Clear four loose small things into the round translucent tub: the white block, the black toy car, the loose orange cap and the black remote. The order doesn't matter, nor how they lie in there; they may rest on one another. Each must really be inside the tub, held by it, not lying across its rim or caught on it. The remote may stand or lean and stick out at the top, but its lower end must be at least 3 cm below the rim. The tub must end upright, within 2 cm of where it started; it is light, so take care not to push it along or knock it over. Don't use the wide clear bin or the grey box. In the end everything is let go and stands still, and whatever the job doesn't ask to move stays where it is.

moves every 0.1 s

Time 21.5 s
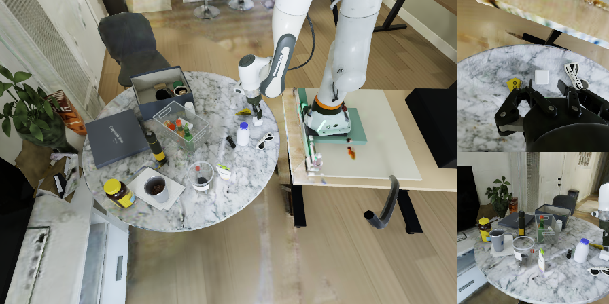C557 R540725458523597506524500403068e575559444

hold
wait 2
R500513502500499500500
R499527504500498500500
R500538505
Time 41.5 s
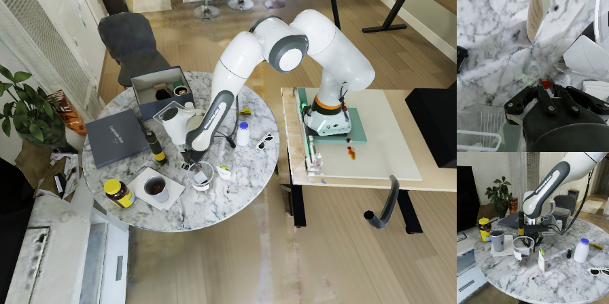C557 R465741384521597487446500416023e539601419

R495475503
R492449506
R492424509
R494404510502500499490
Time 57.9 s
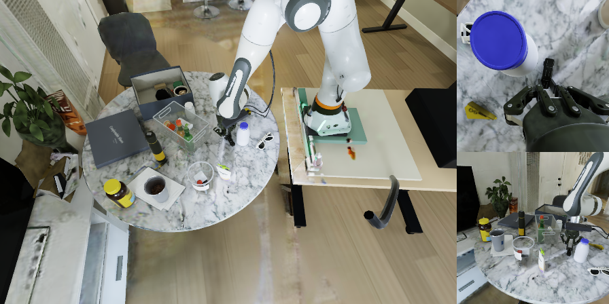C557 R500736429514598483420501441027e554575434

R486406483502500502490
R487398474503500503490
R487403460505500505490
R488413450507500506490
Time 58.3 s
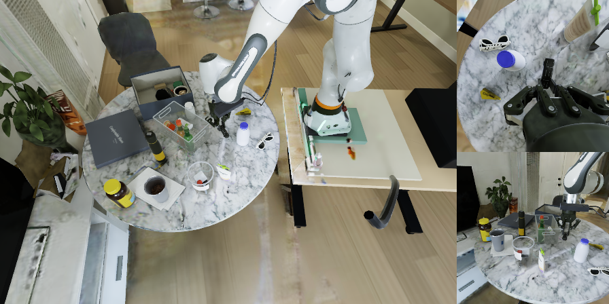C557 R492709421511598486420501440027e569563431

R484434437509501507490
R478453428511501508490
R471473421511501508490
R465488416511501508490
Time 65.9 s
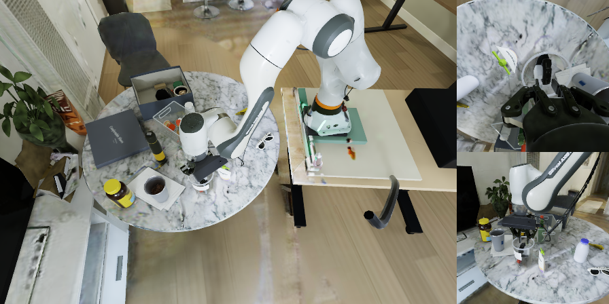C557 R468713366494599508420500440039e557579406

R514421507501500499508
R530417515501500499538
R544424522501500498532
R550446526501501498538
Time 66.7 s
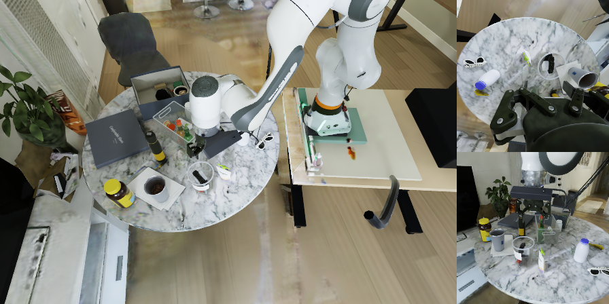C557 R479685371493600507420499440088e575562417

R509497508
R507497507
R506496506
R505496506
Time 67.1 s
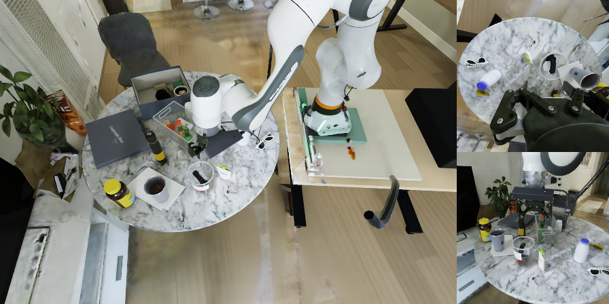C557 R481685372494600507420500440088e576561417

R504495505
R503496504
R501498502
hold
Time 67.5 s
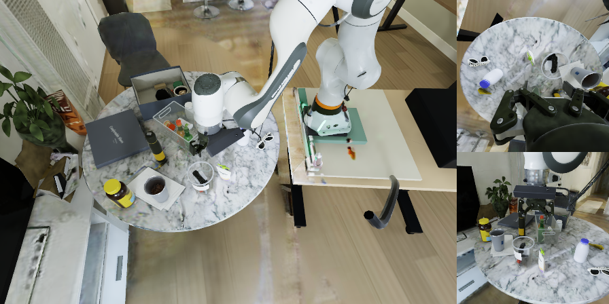C557 R482684373494599508420500440088e577560418

hold
hold
hold
hold
hold
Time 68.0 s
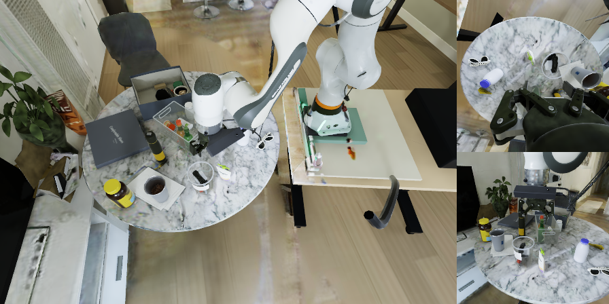C557 R482684373494599509420501440088e577560418

hold
hold
hold
hold
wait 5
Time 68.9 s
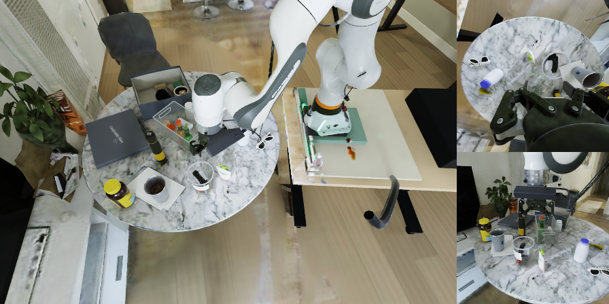C557 R482684373494599509420501440088e577561418

hold
R498499499
R498499499
R499499499
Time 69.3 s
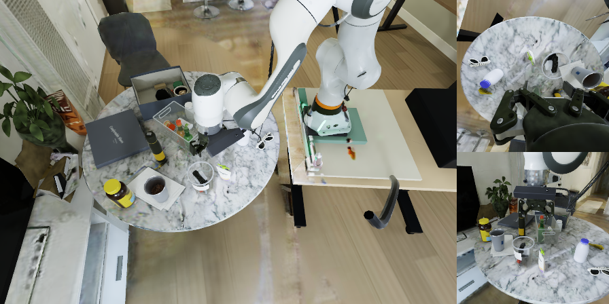C557 R482684373494599509420501440088e577561418

hold
hold
hold
hold
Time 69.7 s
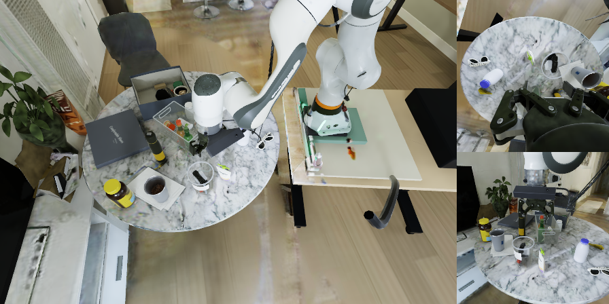C557 R482684373494599509420501440088e577561418

hold
hold
hold
hold
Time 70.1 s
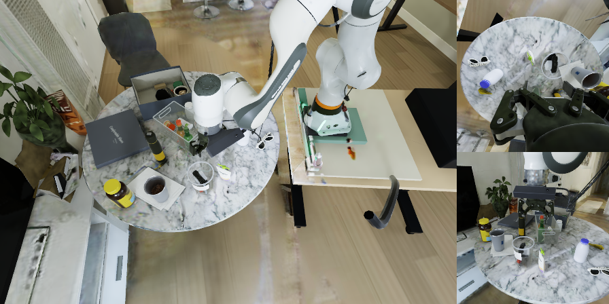C557 R482684373494599509420501440088e577561418

done
